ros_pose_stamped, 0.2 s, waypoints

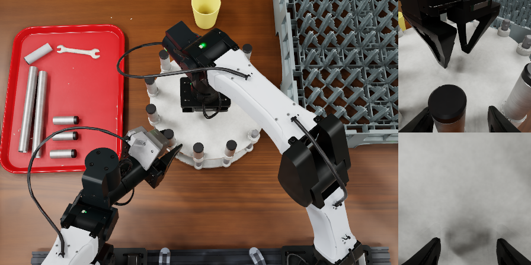R 337 19 124, 1 1 -100, 1 -100 -1, 47. L 249 94 148, 66 -68 -34, -71 -70 2, 45. Camera 27 36 915, 30 -1 -95, -1 -100 0
right_pose: {position: {x: 0.3371, y: 0.0189, z: 0.1236}, orientation: {x: -1.000, y: -0.003, z: -0.004, w: 0.004}}
right_gripper: {position: 0.0471}
left_pose: {position: {x: 0.2489, y: 0.0937, z: 0.1484}, orientation: {x: 0.756, y: -0.312, z: 0.528, w: 0.229}}
left_gripper: {position: 0.0446}

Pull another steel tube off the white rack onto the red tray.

right_pose: {position: {x: 0.3313, y: 0.0129, z: 0.1061}, orientation: {x: -1.000, y: -0.004, z: 0.004, w: -0.001}}
right_gripper: {position: 0.0482}
left_pose: {position: {x: 0.2607, y: 0.0916, z: 0.1590}, orientation: {x: 0.758, y: -0.300, z: 0.536, w: 0.220}}
left_gripper: {position: 0.0312}
